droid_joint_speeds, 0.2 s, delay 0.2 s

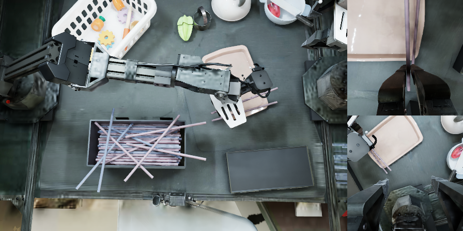R joints -20 -44 29 2 84 -3, 54 -279 278, 10 34 -94, 96 -27 0, 62. L joints -6 49 -47 1 77 -30, -67 -126 68, 0 -19 -98, -92 -38 7, 3. Camera -250 -8 838, 21 3 -98, 1 -100 -3

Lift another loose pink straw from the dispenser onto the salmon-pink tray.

[0.00, 0.00, 0.00, 0.00, 0.00, 0.00, 0.00, 0.00, 0.06, 0.06, -0.02, -0.14, 0.11, 1.00]
